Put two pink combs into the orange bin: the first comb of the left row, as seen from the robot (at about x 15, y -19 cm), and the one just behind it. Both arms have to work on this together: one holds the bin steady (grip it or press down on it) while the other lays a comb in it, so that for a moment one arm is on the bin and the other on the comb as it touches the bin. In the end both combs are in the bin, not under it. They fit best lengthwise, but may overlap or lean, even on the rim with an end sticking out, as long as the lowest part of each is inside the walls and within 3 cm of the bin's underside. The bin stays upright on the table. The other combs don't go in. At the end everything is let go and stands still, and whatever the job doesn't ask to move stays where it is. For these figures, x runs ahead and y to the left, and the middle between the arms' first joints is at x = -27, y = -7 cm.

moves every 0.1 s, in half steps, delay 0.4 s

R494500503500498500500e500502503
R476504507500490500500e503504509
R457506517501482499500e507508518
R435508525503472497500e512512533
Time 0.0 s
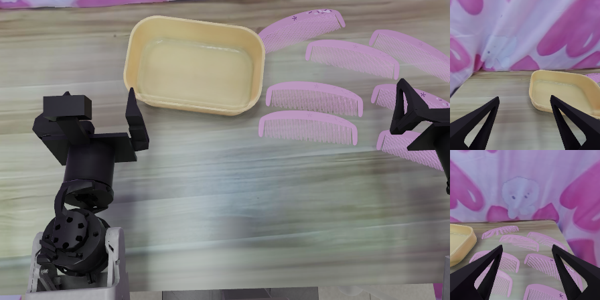C580 R584611297495532595600502505089e587606138 L461615291494535593600501507089e476605133

R418508530504462496500e519516543
R408510532504454493500e525518554
R401516528503450492500e526518561
R395520522501446490500e529518567
R395526513502442487500e532516572
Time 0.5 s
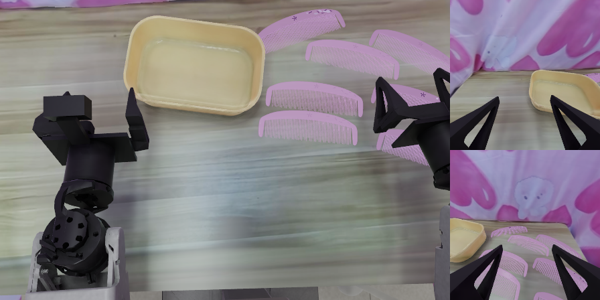C580 R574613300481531593598501520089e588607142 L461615291494535593600501507089e476605133

R401534502499440484500e533514577
R412542494496438482500e535512578
R427548485494438480500e535510581
R442554478492440477500e535506581
R462556473489444474500e535502578
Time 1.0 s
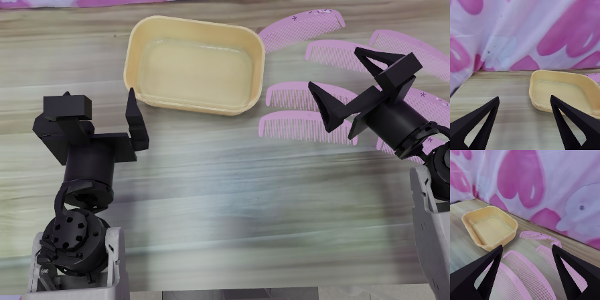C580 R547618304441532574577494563089e593612156 L461615291494535593600501507089e476605133

R479556470487446473500e532500575
R497554472487450473500e532496572
R513550476486456474500e529494567
R523544478485462476500e528492560
R528536480486468477500e524492550
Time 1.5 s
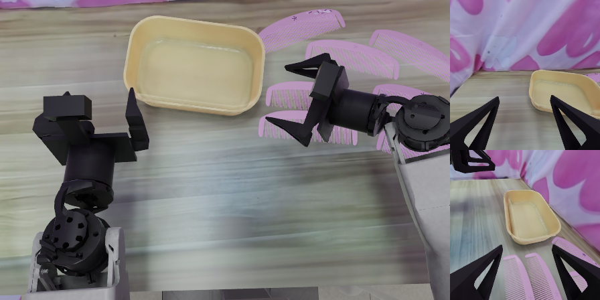C580 R529631297419549531531491595089e600613174 L461615291494535593600501507089e476605133

R528528486490474482500e519492540
R524520490492482486500e515494530
R518514493494490491500e511496517
R510508496499496496500e507498507
R506506497
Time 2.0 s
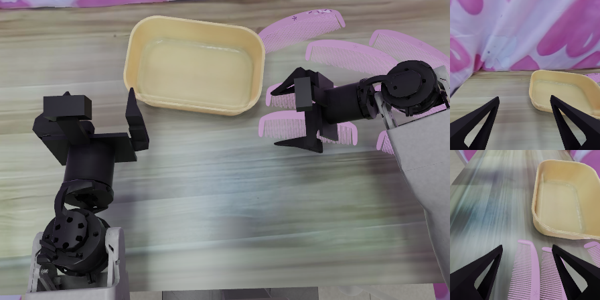C580 R531641289425566495494501600089e605612188 L461615291494535593600501507089e476605133

R504504496
R504504496
R504504496
R503504497
hold
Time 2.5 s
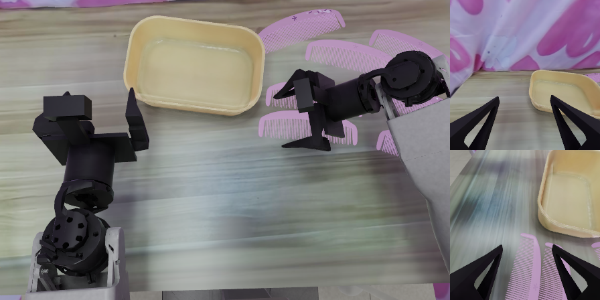C580 R533643289429570489488503599089e607612192 L461615291494535593600501507089e476605133

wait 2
R476512498499500499475
R451522498499502499475
R456526498499502501486
R472518503e493500504
R487512504e508498506
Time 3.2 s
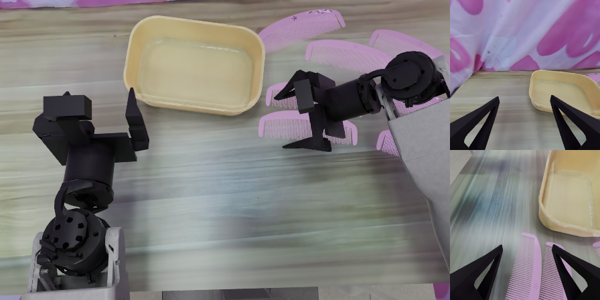C580 R534644288430570489488504599083e607612192 L461615291494535593600501507089e476605133

R501508507
R513508507
R514510506
R513512504
R513514504
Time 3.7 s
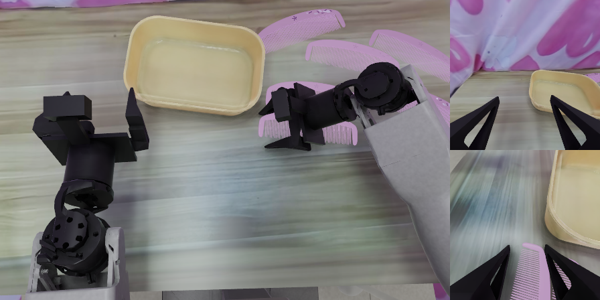C580 R527650286430570487487506599062e605612192 L461615291494535593600501507089e476605133

R510510504
R508508503e513496502
R507508504e511496503
R511508506
R510508504
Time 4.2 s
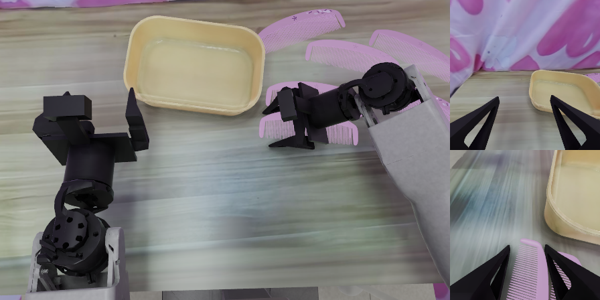C580 R529651287429569487486505599062e606612193 L461615291494535593600501507089e476605133

R507508504
R507508504
R506506503
R506506503
R507506504
R507506504501502499476 L506512514497506500460
R507506504503502497476 L511524528496512499460
R504506501501502499487 L521542552493520499460
R503506500501502499492 L525554568492524500460
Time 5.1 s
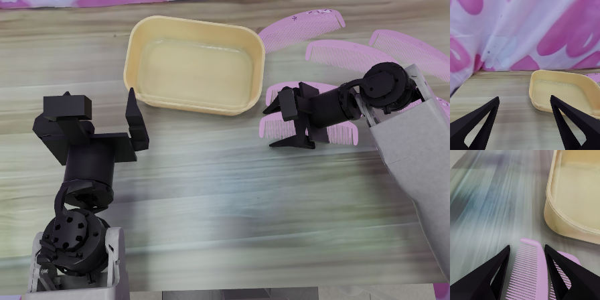C580 R530651287429569487486505599062e608611193 L461615291494535593600501507089e476606134

R503506500501500499492 L522554565492522500461
R501506499501500499492 L514548554493518501477
R494486497 L507540530496510501500
R489464497 L503536511
R487432498500506500490 L500530500
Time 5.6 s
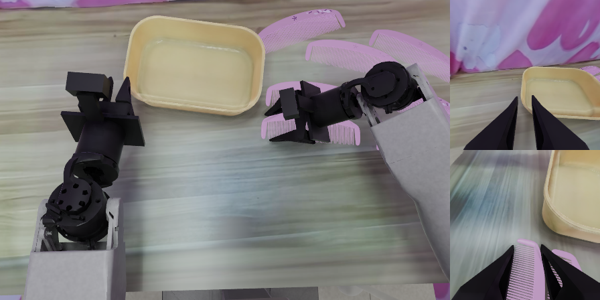C580 R530651288429570488487504599048e608611193 L466624301507540591600499492014e469609142

R484406498501512504500e517496497 L500524497
R477394500503516506500e513498496 L501516496
R479398501501518504500 L501514493
R500500500500500500500 L500500500
R500500500500500500500 L500500500
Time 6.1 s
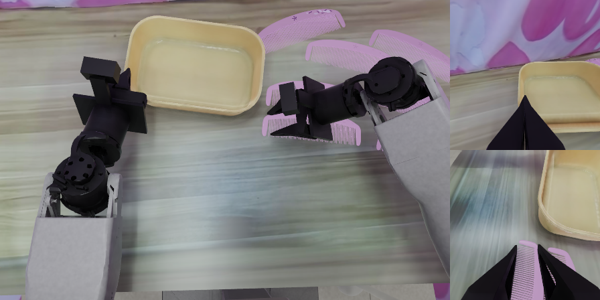C580 R530645289431572492492504600037e609611193 L467633307512542590599500486000e464611149

hold
R489472494 L501504499
R486480497503496506500
R489486497
R493490499
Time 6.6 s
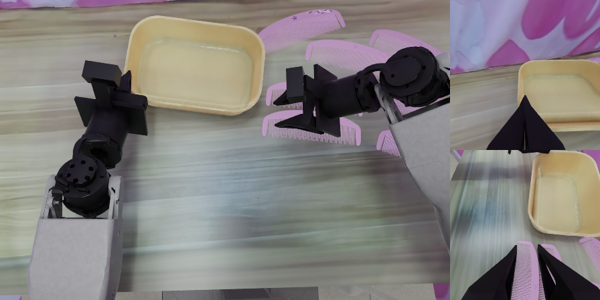C580 R531637290432574498503505600037e611611193 L467634306512542590599500486000e464611149

R494492500
R494494500
R496496499
hold
hold
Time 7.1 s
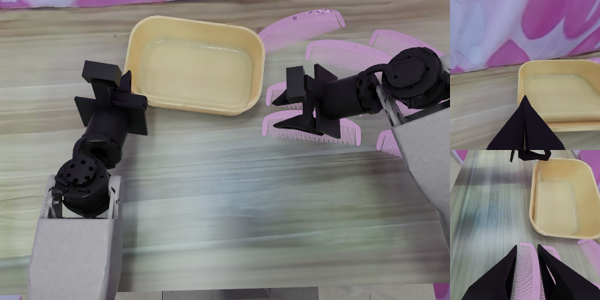C580 R530634289431573499502504600037e611611192 L467634306512542590599500486000e464611149

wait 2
R500514500499496501500e487504498
R506542500500486503500e462510495
R509566497499478504500e439514492
R499560493499482504500e441514494
R489532489496492504500e465508493
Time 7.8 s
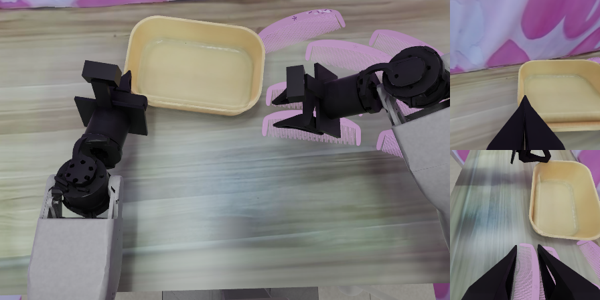C580 R529634289431572498501503600037e610611192 L467634306512542590599500486000e464611149

R486508491
R493500499
R494500500
R494498500
R494498500
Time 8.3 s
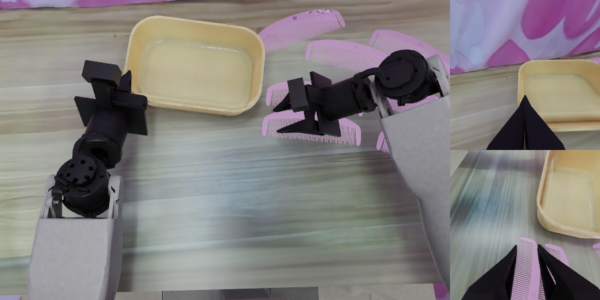C580 R532644289431571489488504599037e602613192 L467634306512542590599500486000e464611149

R496500501
hold
hold
hold
R496506499500500500527
R490510499500500500527
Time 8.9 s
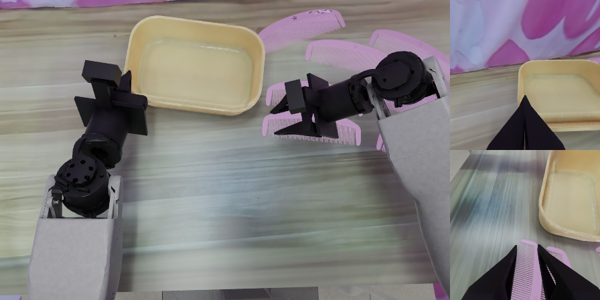C580 R531644288430571489488504599037e602613191 L467634306512542590599500486000e464611149

R487514496500500500516
R487514496e521496504
R492520497e527494504
R504528496
R528526509
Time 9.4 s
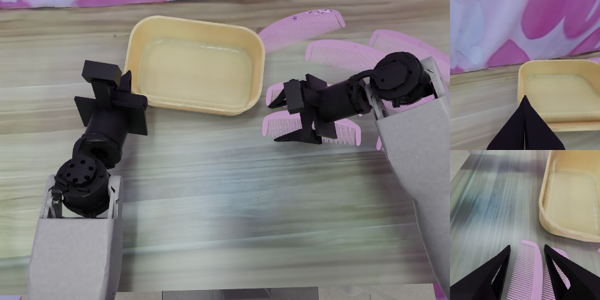C580 R531645288430571489488505599061e601613191 L467634306512542590599500486000e464611149

R530520507
R524516504
R525516503e532492504
R528518503e537492506
R537520506
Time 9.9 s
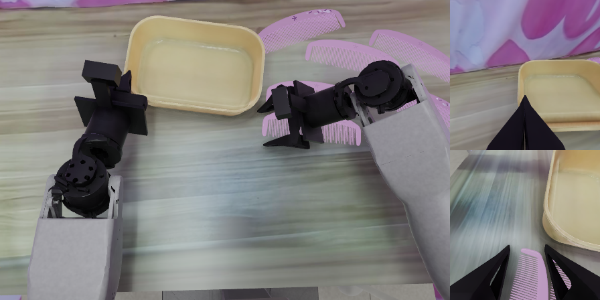C580 R527649287429569488488505599062e602613192 L467634306512542590599500486000e464611149

R527516504
R518510502
R517510503
R517510503
R518510502
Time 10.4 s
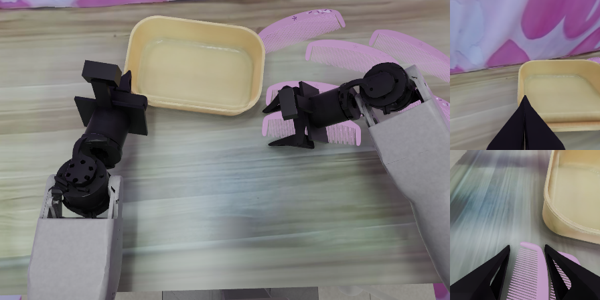C580 R529651288428569488488504599062e606612192 L467634306512542590599500486000e464611149

R518510502
R516510502
R513508502
R510506501
R507506501
R507506501
R507506501500500497476
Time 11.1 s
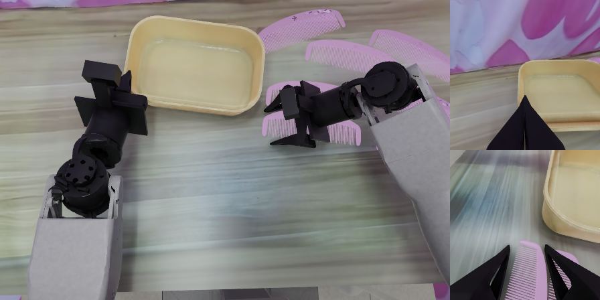C580 R530651288429569488487504599063e606612193 L467634306512542590599500486000e464611149

R507506501500500497476
R506506503500502497486
R503506503501502499494
R501506499500502500494
R501504499499502499494e511496503
R500506497499500499504e511496503
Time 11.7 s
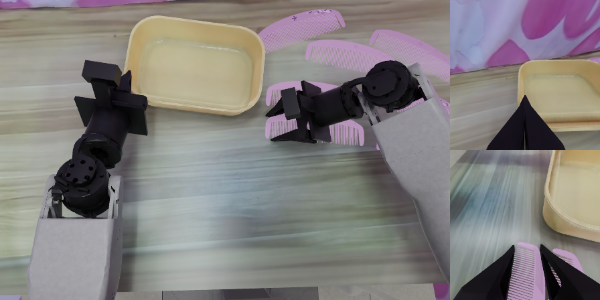C580 R531651288429569487487504599045e607612193 L467634306512542590599500486000e464611149

R504504499
R503504497
R501506496
R501506496
R500504497
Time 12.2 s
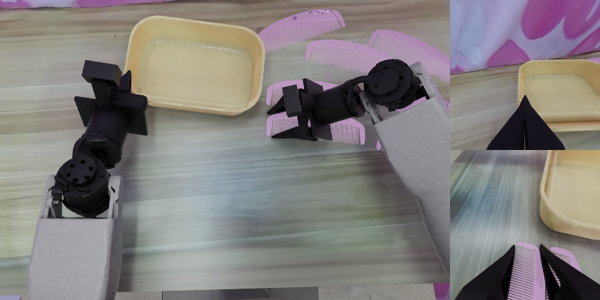C580 R531651289429569489488504599044e608611194 L467634306512542590599500486000e464611149

R500504497
R501506496
R496502490
R490500484
R487498476
R483496469
R483496472499498501528
R485496479497498503533
R493494487497500503521
R500492494497502503500
R517492494499508501500
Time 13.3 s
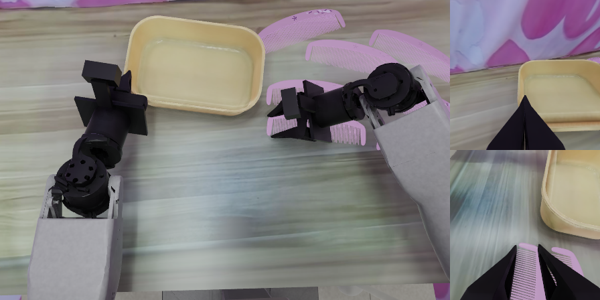C580 R531651288430571491490502599044e609611192 L467634306512542590599500486000e464611149

R531494495499510501500
R531500492497506503500e523496480
R520504492497502503500
R513506496
R507512493
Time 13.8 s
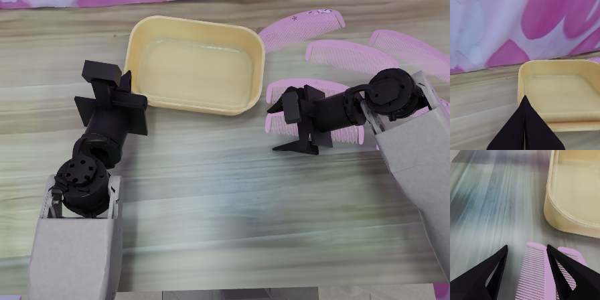C580 R533650286430571492492503600070e609611190 L467634306512542590599500486000e464611149

R503510492
R501510490
R500510489
R500510489
R500508489
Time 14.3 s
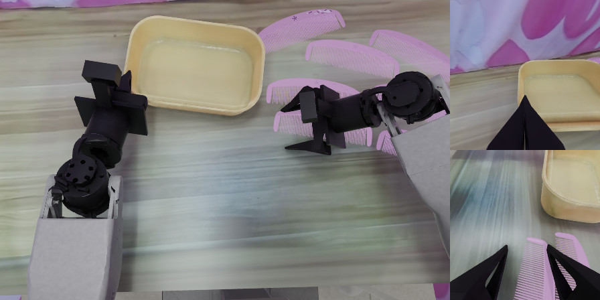C580 R537651287429570494495503600070e613611188 L467634306512542590599500486000e464611149

R501508490
R500510489
R500510489
R492494494
R482478498
R473476501497504500500
R465472504499508504500
R455480502499508507500
R446486502499508507500
R456494498500504508500
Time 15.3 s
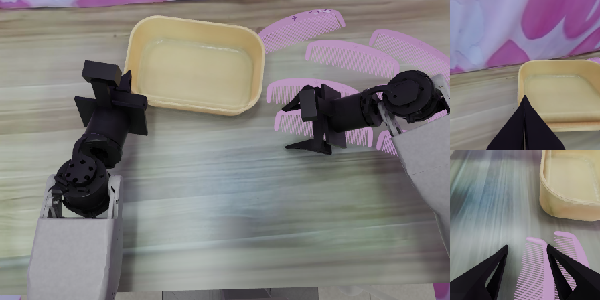C580 R538650287430572495497504600070e612611188 L467634306512542590599500486000e464611149

R468498493500500508500
R483502491499498507500
R489502494499498507500
R487498504497498506500
R487496510
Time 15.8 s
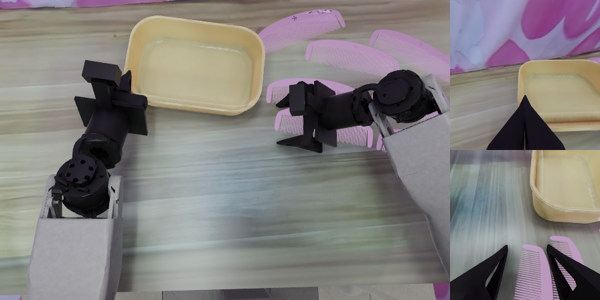C580 R534651289431573499504504600070e610611188 L467634306512542590599500486000e464611149

R490498518
R490500527
R488498525501502501509
R486498523501504501509
R480494511500502503506
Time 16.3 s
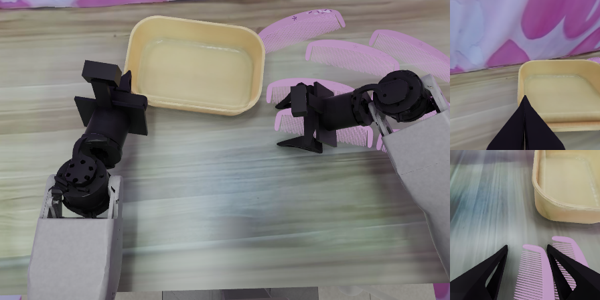C580 R535651289430571497501506600070e609611189 L467634306512542590599500486000e464611149

R473490501
R487482496
R501474490503500506500
R527476482
R551484472
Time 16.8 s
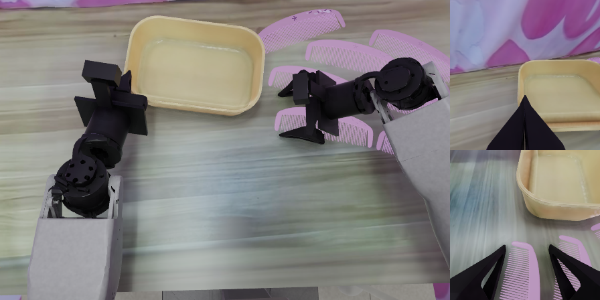C580 R536651294430572498502505600078e609611192 L467634306512542590599500486000e464611149

R543500478497498503496
R516508485
R493506490
R490502493500496506500
R497504494
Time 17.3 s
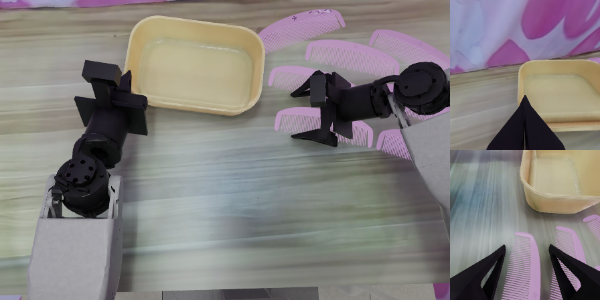C580 R543649293430571501505503600078e612611189 L467634306512542590599500486000e464611149

R500506494
R499504493
R499504493
R497504494
R497504494
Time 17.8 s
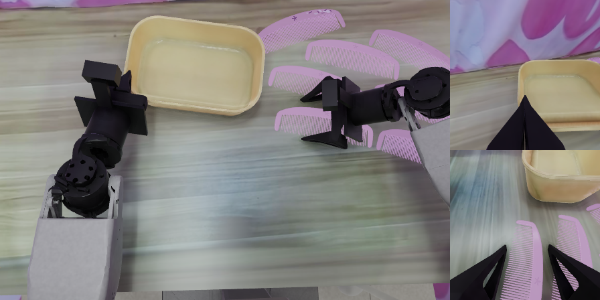C580 R547651292429571500504503600075e615610188 L467634306512542590599500486000e464611149

R499504493
R497504494
R496504493
R499504493
R499504493499500501472
R499506493497502500472
R497504494499502501485
R496502496500502500490
R493504496500502500490
R493502496499500501490
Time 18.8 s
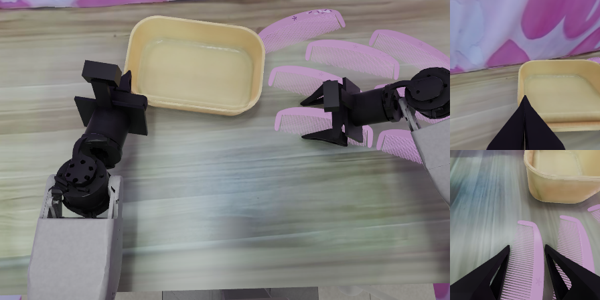C580 R547651291429570499502504600061e615610188 L467634306512542590599500486000e464611149

R494502497
R494502497
R494502497
R494502497
R494502497
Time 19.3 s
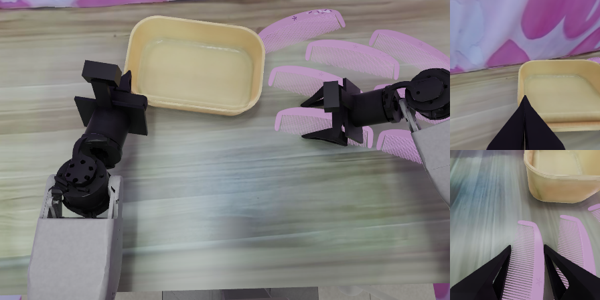C580 R547651291429570499503504600058e615610187 L467634306512542590599500486000e464611149

R494502497
R494502497
R494502497
R489480497 L501500499
R483456497
R476418498500510503490 L501504496
R472384500501520504490 L501506496
R442392509503520506490 L501506496
R409418516501516507490 L501506496
R394448520500508508490 L501506496
R387452522501502510490 L500506497
R429462519503500509490 L500506497
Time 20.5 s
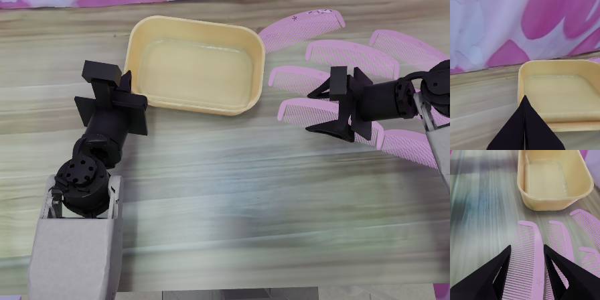C580 R546638293431573507515504599058e614610187 L467634306512542590599500486000e464611149

R465474510500500508490 L501504499
R483482500499498507490 L501504499
R482486493499498507490 L500504497
R480484494500498506490 L501504499
R479484493500498506490
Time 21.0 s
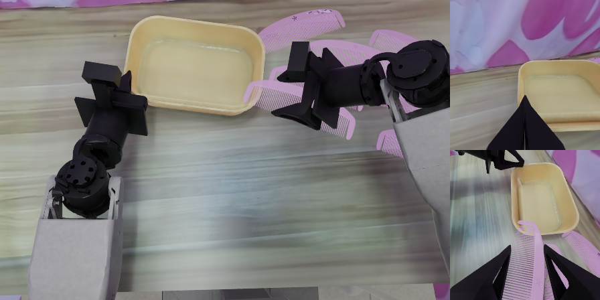C580 R530631297432572512521504598058e605612191 L467634306513541590599500486000e464611148

R482488496500498506490
R487490496
R493496499
hold
hold
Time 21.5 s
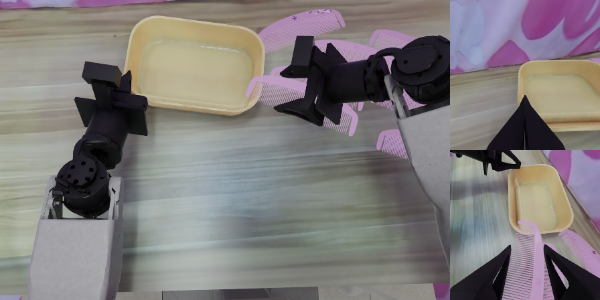C580 R530630298432572513522504597058e605612192 L467634306512541590599500486000e464611148

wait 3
R482498507
R462498512
R429496522500496503490
R411488537501494504490
R405484546504494504490
R405482546504492507490e423496556
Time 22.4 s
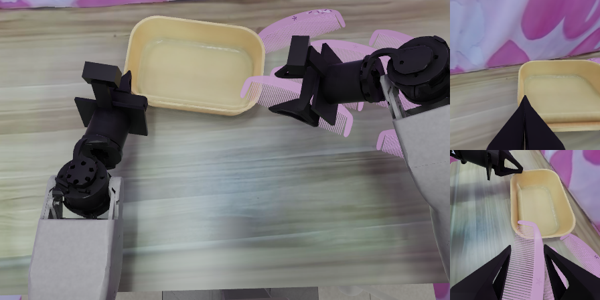C580 R527629297430571512521505598058e602612193 L467634306512541590599500486000e464611148

R405486543504490507490e423494553
R401490539503490509490
R402496537503490509490
R406504539503490506490
R438542528501494504490
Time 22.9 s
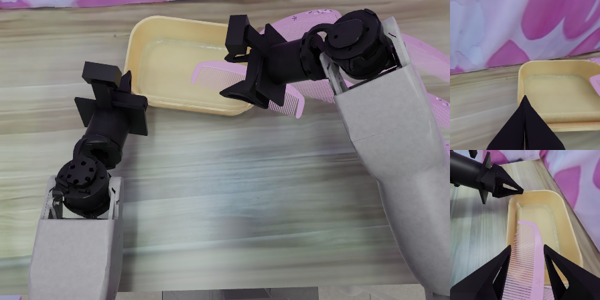C580 R506628305427568508516505599058e589612203 L467634306512541590599500486000e464611148

R463574517
R486584506
R499582499e508500503
R500556497e516500507
R507540501
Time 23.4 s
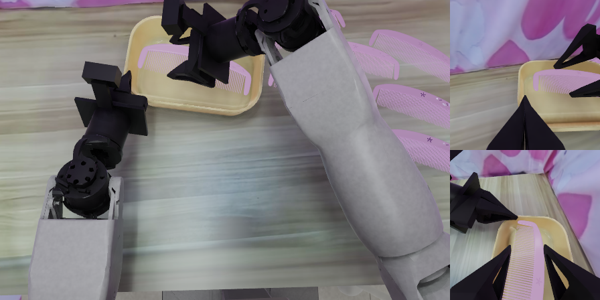C580 R484631312423563504507502600058e574610213 L467634306512541590599500486000e464611148

R518528510
R520526509
R520518506
R517512506
R517512506
